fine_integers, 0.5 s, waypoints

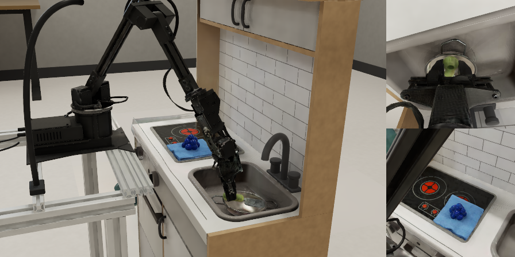R 257 -251 53, 27 -7 -96, 25 97 0, 23. Camera -100 -1027 513, 31 89 -34, 95 -33 1
25719,-25060,5337,3621,28399,-518,2266

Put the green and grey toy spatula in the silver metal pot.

25666,-25166,4772,3692,28457,-524,3766
